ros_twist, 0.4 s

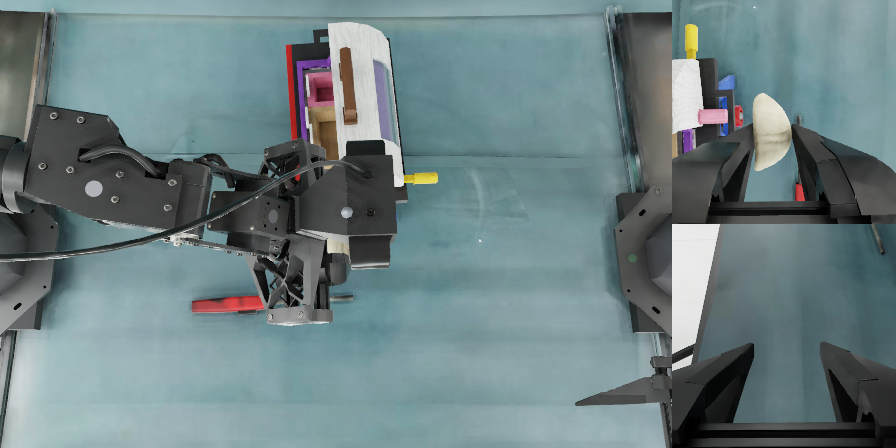R -202 -269 138, 0 89 -46, 100 0 -1, 44. L -29 -6 238, 6 -53 -85, -100 -5 -3, 23. Camera -155 2 783, 26 0 -97, 1 -100 0

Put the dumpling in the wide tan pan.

right_twist: {linear: {x: 0.000, y: 0.000, z: 0.000}, angular: {x: 0.00, y: 0.00, z: 0.00}}
right_gripper: {position: 0.045}
left_twist: {linear: {x: 0.123, y: 0.075, z: 0.002}, angular: {x: -0.19, y: 0.02, z: 0.03}}
left_gripper: {position: 0.018}
